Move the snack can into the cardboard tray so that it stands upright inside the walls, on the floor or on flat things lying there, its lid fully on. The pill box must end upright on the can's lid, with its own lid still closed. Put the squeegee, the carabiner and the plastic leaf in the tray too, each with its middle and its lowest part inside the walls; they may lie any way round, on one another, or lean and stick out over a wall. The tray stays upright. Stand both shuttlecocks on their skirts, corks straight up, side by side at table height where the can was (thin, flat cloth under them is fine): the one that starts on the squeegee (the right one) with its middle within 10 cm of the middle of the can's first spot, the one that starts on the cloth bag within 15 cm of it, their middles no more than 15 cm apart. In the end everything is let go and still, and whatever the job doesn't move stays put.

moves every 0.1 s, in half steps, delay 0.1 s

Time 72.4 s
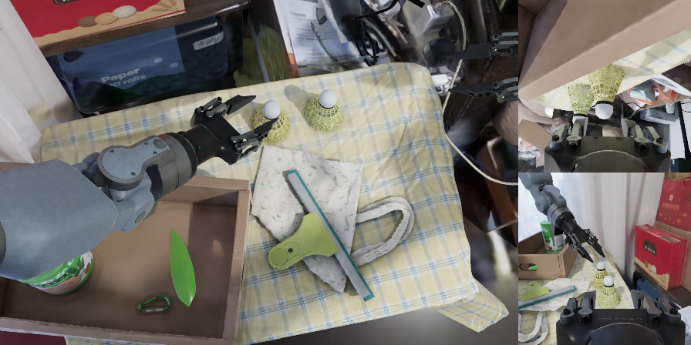C573 R567736361407536504505503600049e643669277 L501752355564551558432502573049e425637273

L495440486500500498507
L501474488498500500505
L499492496
L499502498e493504496
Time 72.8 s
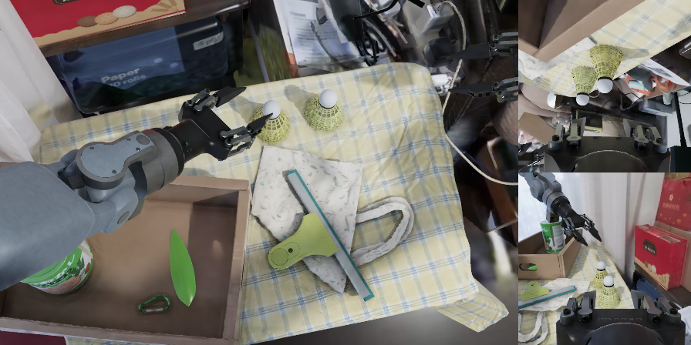C573 R567736361407536504505503600049e643669277 L499741353564550558432502573055e419629267

Le493506496
hold
hold
hold
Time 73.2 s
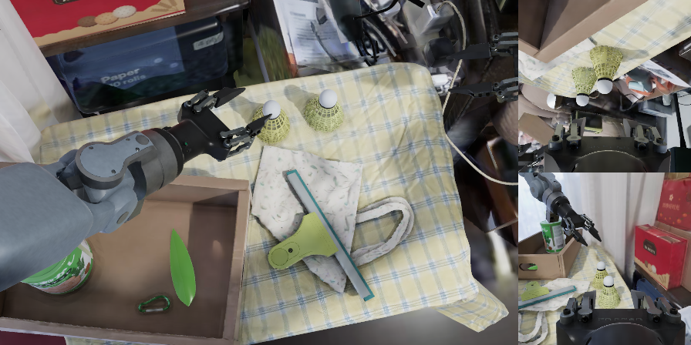C573 R567736361407536504505503600049e643669277 L499742352564551558432502573055e419629266

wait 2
L507504496498500501500e502500500
L528510480492498506500e509490504
L554516456484494513500e522478512
L575520422478496521500e533466515
L578524386473502532500e540460514
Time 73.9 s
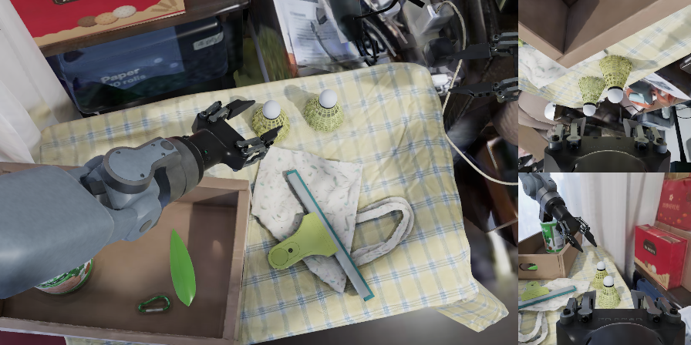C573 R567736361407536504505503600049e643669277 L504745347557560556428503570055e422627268

L564526353475508543500e544456513
L542518333479514550500e548454512
L513512324484520554500e549454510
L490498337491526553500e546458505
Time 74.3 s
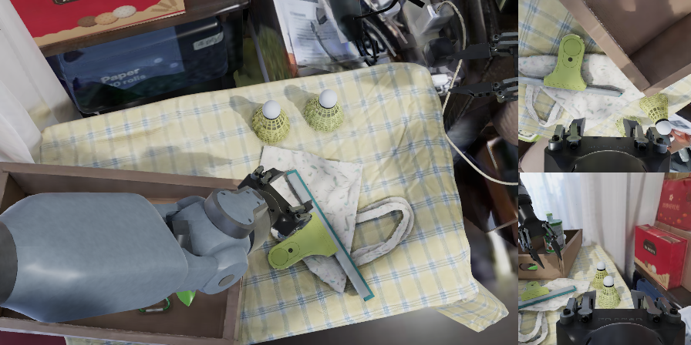C573 R567736361407536504505503600049e643669277 L513751319534584543433490573055e431619271

L475488362496528548500e540464504
L474482401500526539500e531470502
L482486440500518523500e518482501
L494492476500508508500e507492498
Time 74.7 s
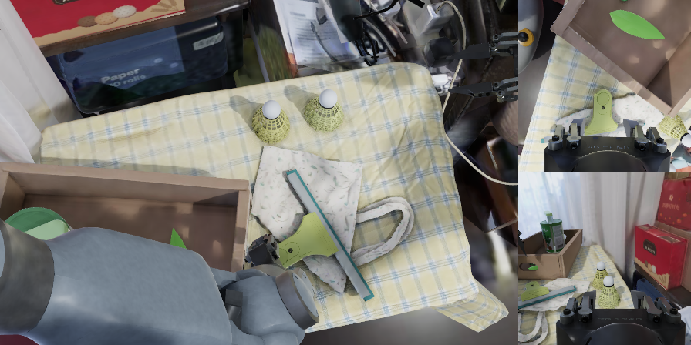C573 R567736361407536504505503600049e643669277 L508749295513592536452474583055e438612272

L499496498
hold
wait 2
L502508507
L503518511
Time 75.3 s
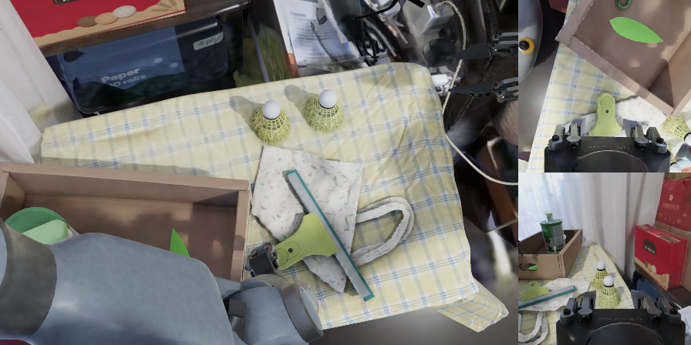C573 R567736361407536504505503600049e643669277 L507749293511593536454473585055e439613272

L506534518500498500500e486556521
L507544522e482572524
L509550523500496498500
L508548527500496498500
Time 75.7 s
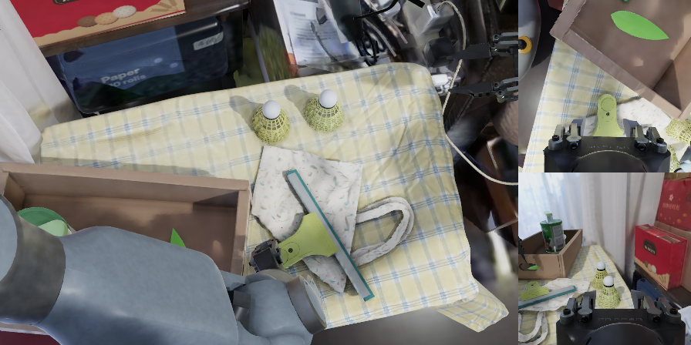C573 R567736361407536504505503600049e643669277 L508756296511593536454473584055e437622276

L506548524e493566519
L504548524500496500500e486572515
L505546522
L505544522
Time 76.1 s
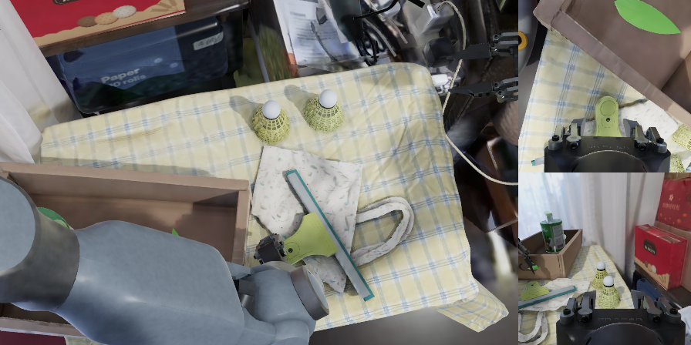C573 R567736361407536504505503600049e643669277 L510765300511593536452473583055e437633279

L504534517
L499528512e487544501
L501516511e480540497
L499512506
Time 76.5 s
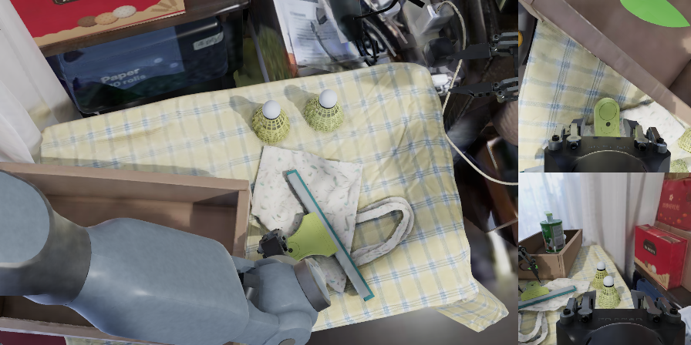C573 R567736361407536504505503600049e643669277 L511771302511593536452473583055e437640281

L500504506500500500470
L499502504500500500470
L500500502500500500478
L500500502500500500488
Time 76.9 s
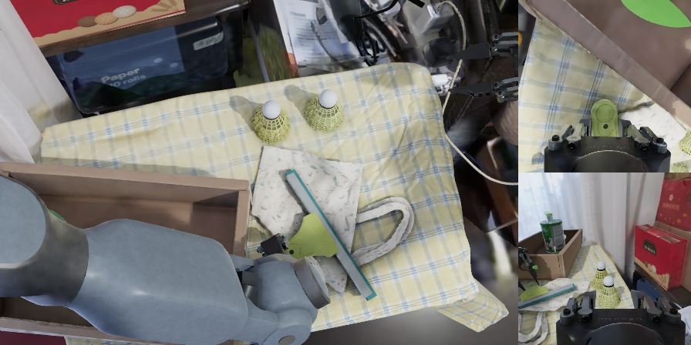C573 R567736361407536504505503600049e643669277 L511772303510593536452473583037e436642280

L500500502500500500488
L500500502500500500488
L499488498
L498474491
L495446480
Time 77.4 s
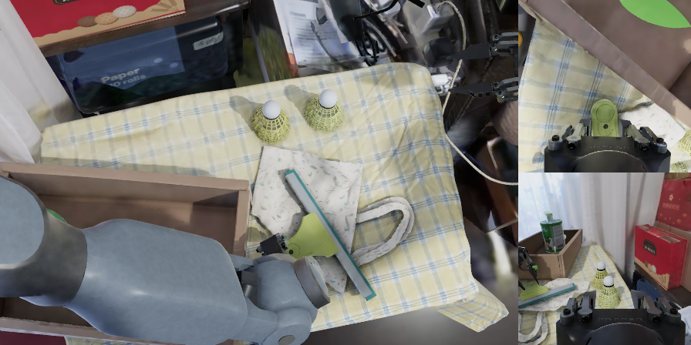C573 R567736361407536504505503600049e643669277 L510771303510593536452473583037e435641280

L490428473e471450476
L484414475
L479410476
L473412483
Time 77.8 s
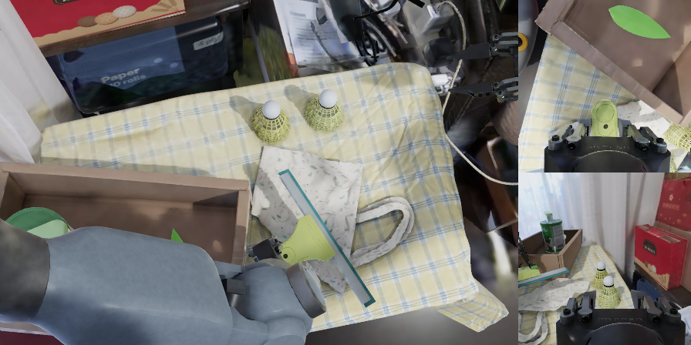C573 R567736361407536504505503600049e643669277 L507757299510593536451473583037e430630274

L472416487e481402446
L477438492e501410457
L482456498
L489484493
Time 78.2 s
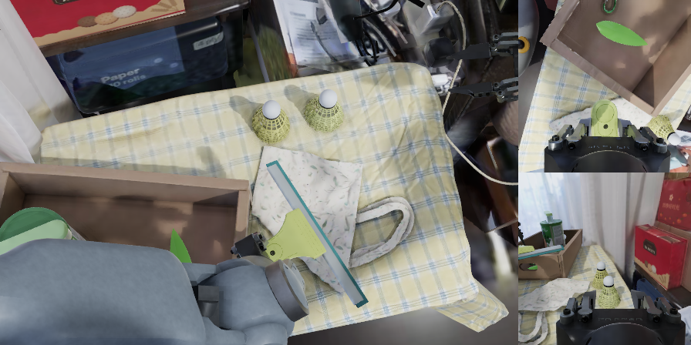C573 R567736361407536504505503600049e643669277 L503742297511593536452473583037e426615265

L495496495e503486495
L499502496e506490500
hold
hold
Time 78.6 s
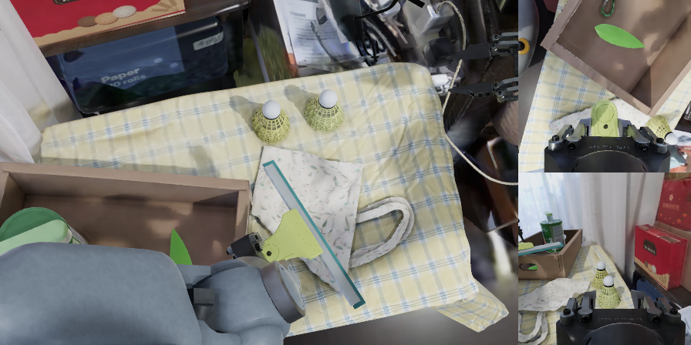C573 R567736361407536504505503600049e643669277 L502741296510593536452473583037e426612264

hold
L492500498500496500490
L484500500500492502490
L466498504497482503490e511474490
L455498507495474503490e512468486
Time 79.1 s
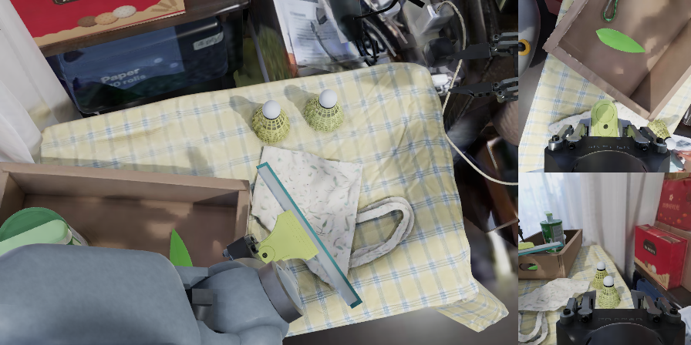C573 R567736361407536504505503600049e643669277 L499741296508593535448474581037e426611263

L441494514497468505490
L433496514496464507490
L430496515497462505490
L432494516497462505490e502478484
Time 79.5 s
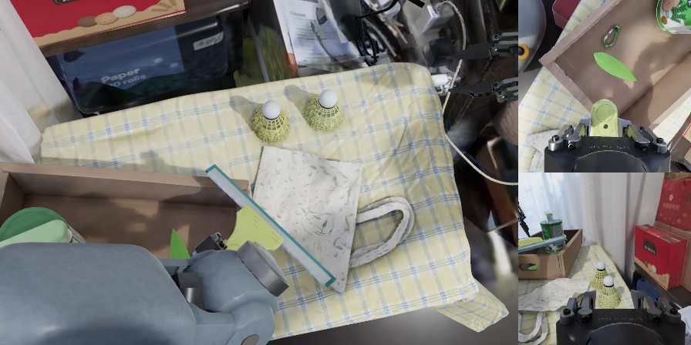C573 R567736361407536504505503600049e643669277 L488741296497595532431475568037e427607260

L430494515498462508490e509476488
L429494519500462508490
L428496515500462508490
L428494515502462509490
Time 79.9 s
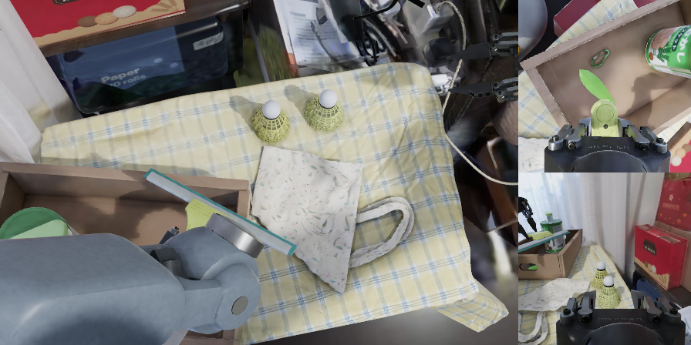C573 R567736361407536504505503600049e643669277 L474740298484595527417473548037e427604258

L431496513504462509490
L431498513504462509490
L439512512502468509490
L450528512502474507490
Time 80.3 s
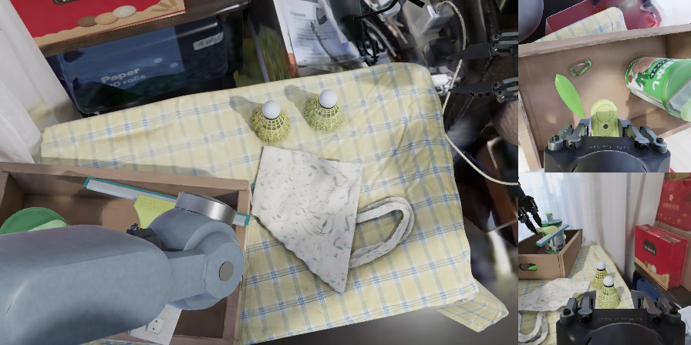C573 R567736361407536504505503600049e643669277 L461740299472593522409467524037e427604258

L467552506503482505490
L481568503501490504490
L489558501
L493558502
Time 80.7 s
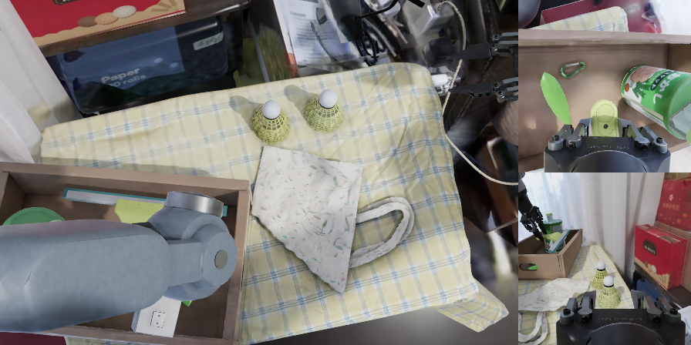C573 R567736361407536504505503600049e643669277 L455750300467592520408464514037e428611264

L497566505
L498566500
L498554501
L499548504
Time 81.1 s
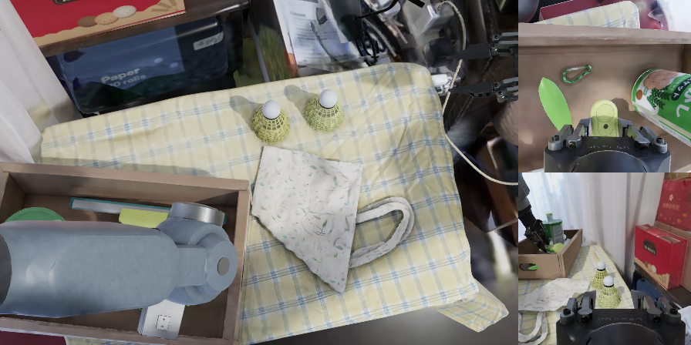C573 R567736361407536504505503600049e643669277 L455762300467592520408464514037e429619270

L498534501
L500518502e489526503
L499506506502498500514e488516499
L500502502500498500512
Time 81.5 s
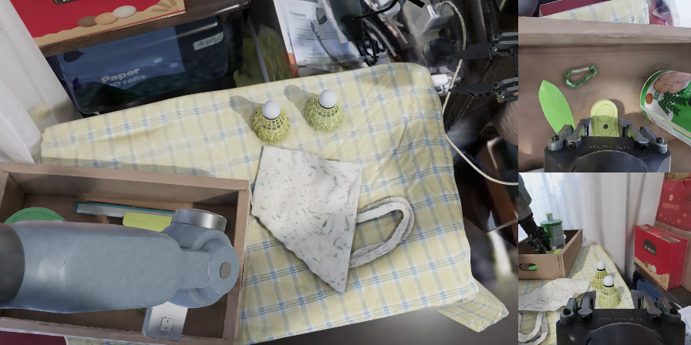C573 R567736361407536504505503600049e643669277 L455768300466592520408463514038e430625273

L499498504500498500509
hold
L499498504
L499498504
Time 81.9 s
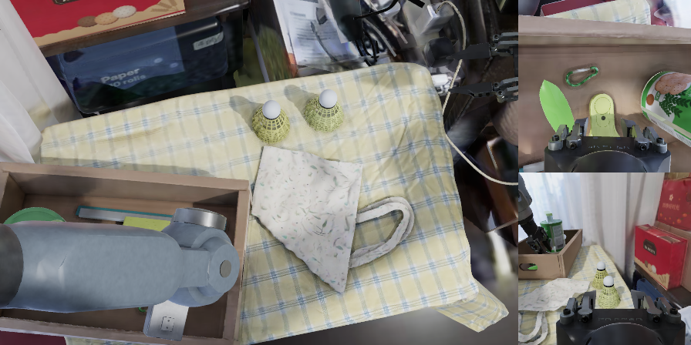C573 R567736361407536504505503600049e643669277 L455768300466592519408464513048e429625273

hold
L500480502
L500462500
L502424500
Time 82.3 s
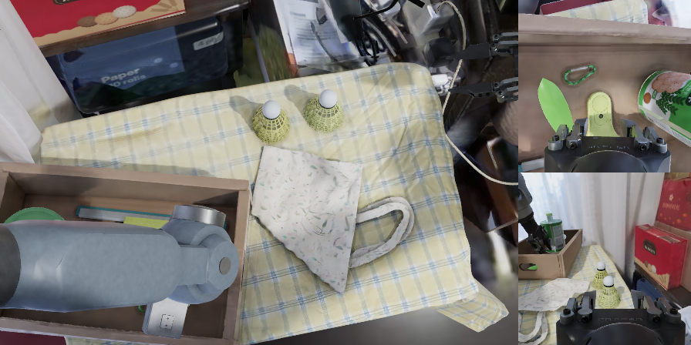C573 R567736361407536504505503600049e643669277 L454766301466592519408463512048e428623271

L501398496
L498382501
L490382498
L477386494
